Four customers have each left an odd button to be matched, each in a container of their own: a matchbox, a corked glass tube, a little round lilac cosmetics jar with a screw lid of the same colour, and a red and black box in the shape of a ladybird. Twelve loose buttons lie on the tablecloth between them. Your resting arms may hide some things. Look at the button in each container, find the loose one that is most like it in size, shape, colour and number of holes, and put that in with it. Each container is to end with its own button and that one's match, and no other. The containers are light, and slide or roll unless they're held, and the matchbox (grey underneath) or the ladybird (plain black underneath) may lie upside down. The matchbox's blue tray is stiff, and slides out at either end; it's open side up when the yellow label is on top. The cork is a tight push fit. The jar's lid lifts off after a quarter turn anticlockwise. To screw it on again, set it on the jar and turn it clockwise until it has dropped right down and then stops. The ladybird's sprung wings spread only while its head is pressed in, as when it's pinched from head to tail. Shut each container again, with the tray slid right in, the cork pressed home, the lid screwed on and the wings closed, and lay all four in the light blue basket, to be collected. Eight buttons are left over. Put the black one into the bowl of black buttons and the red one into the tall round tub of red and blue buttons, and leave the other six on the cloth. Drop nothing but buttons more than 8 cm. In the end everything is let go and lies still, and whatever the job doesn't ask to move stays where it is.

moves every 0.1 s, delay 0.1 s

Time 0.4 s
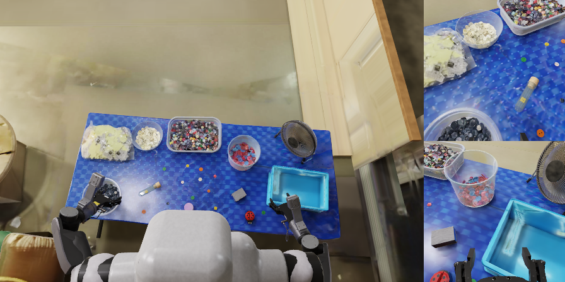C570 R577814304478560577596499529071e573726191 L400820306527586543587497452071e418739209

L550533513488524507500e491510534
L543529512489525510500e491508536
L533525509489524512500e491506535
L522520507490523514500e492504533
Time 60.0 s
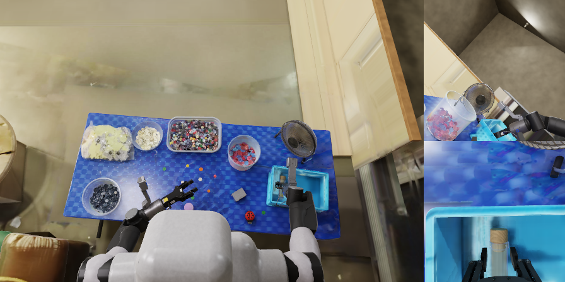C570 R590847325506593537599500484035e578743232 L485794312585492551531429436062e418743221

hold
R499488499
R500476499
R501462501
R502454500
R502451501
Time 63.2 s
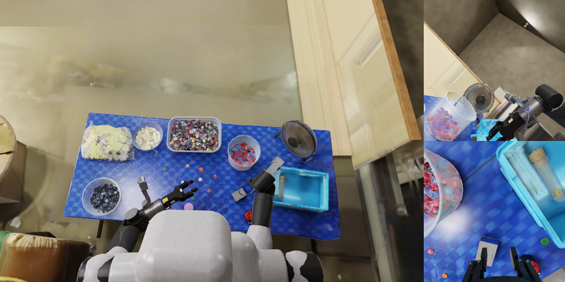C570 R552827316502599510568506427035e537748232 L485794312585492551531429436062e418743221

R480518495495509502500e504501506
R486515496496507501500
R489512498497506501500
R489510498498505501500e508502504
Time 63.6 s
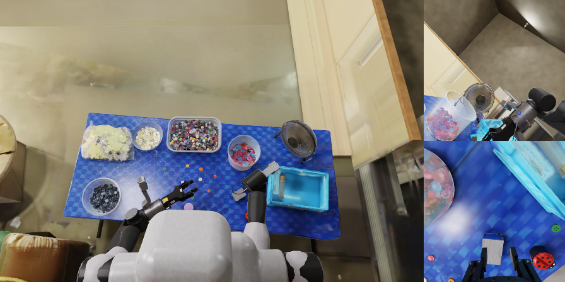C570 R545833314501600504559503419035e538748234 L485794312585492551531429436062e418743221

R491508498498504501500e514502503
R496507498498502500500
R496505499
R495504500499502500500
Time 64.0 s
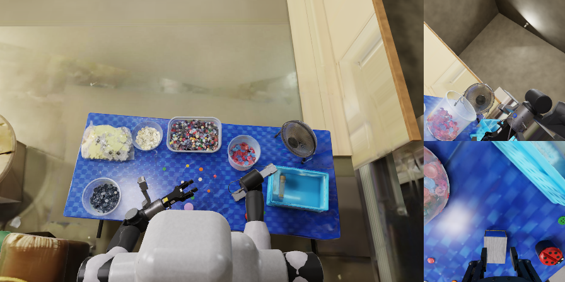C570 R543836314500600502555502416035e541749235 L485794312585492551531429436062e418743221

R495504499e516502503
R494504499499502501500e521502503
R501505498498501499500
R499503499
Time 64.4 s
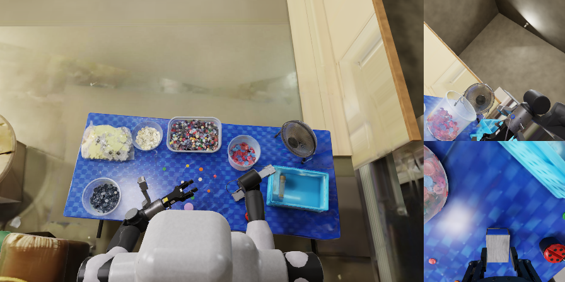C570 R541838313500600501552500414035e545749236 L485794312585492551531429436062e418743221

R498500501
R498500500e509500501
R498500500e509500500
R503500500
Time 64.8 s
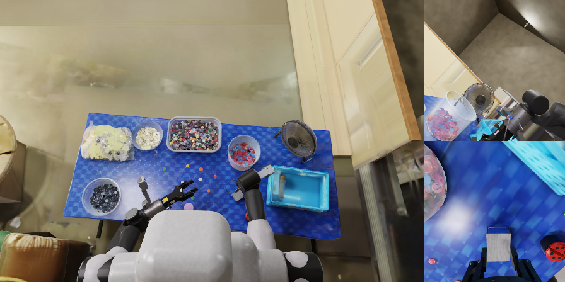C570 R540838313500600500551501414035e546749236 L485794312585492551531429436062e418743221

hold
hold
hold
R500503500500500500528
R499505501500500500528
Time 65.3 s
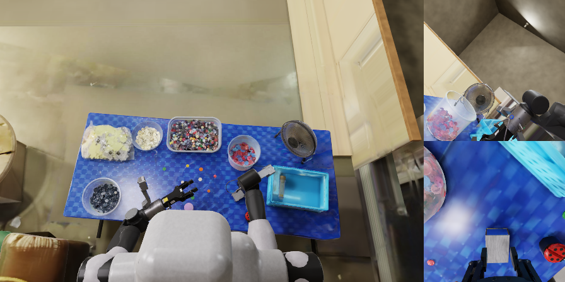C570 R540838313500600500551500414040e547749237 L485794312585492551531429436062e418743221

R499506501500500500517
R500505502e516500504
R500505501e519500504
R504506501
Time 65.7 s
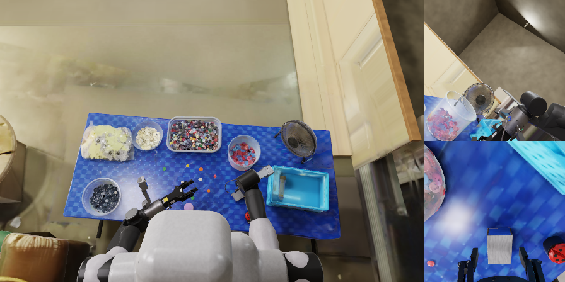C570 R540841314500600500551500414062e550749238 L485794312585492551531429436062e418743221

R501510501
R500512501
R501512500e510499506
R501510501e512499506
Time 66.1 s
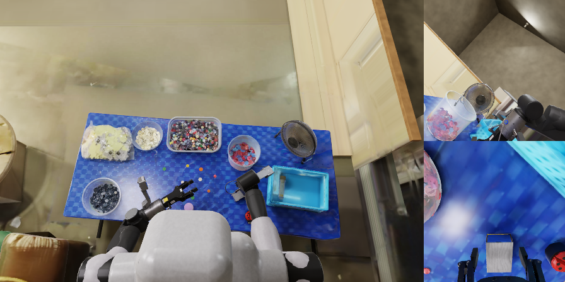C570 R540844314500600500551500414062e552749240 L485794312585492551531429436062e418743221

R503508501
R501506501
R500505501
R500505501
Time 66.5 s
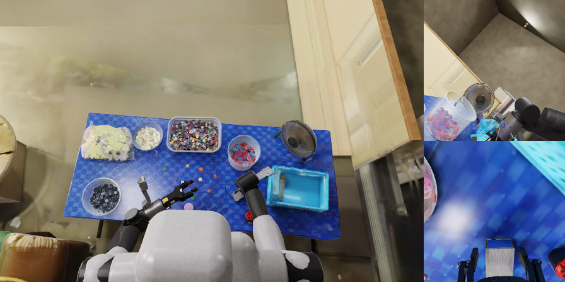C570 R540848314500600500551500414062e555749242 L485794312585492551531429436062e418743221

R500505501e508499504
R500505500e510499504
R503503501
hold
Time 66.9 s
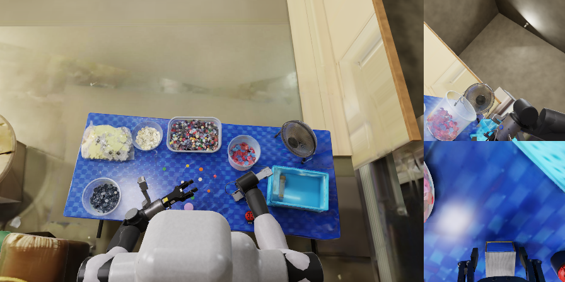C570 R540849314500600500552500414062e557749243 L485794312585492551531429436062e418743221

hold
hold
hold
R500500500501500500460
R500500500501500500460
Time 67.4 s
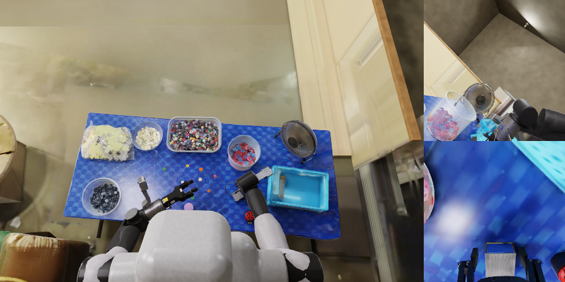C570 R540849314500600500551500414056e557749243 L485794312585492551531429436062e418743221

R500500499500500500460
R500500499500500500460
R500500499500500500460
R500500499500500500460
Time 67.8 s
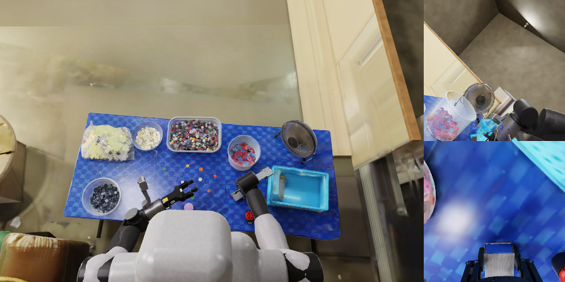C570 R540849314500600501551501414042e557749242 L485794312585492551531429436062e418743221

R500485499
R500470499
R500479501
R500494501
